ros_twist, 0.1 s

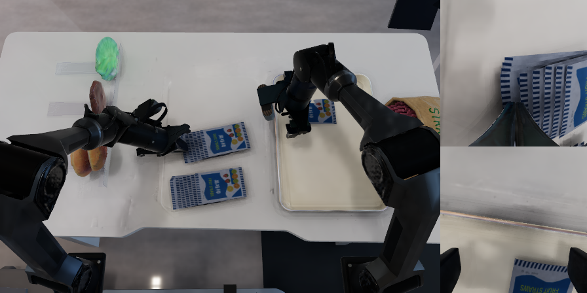R 366 -146 54, -4 8 -100, 99 16 -3, 85. L 301 106 19, 12 -56 -82, 18 -80 57, 0. Camera -25 -1 857, 36 2 -93, 1 -100 -1

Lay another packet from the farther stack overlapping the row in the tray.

right_twist: {linear: {x: -0.042, y: 0.120, z: -0.003}, angular: {x: 0.03, y: -0.03, z: 0.14}}
right_gripper: {position: 0.085}
left_twist: {linear: {x: 0.006, y: 0.004, z: -0.008}, angular: {x: 0.00, y: 0.00, z: 0.00}}
left_gripper: {position: 0.000}
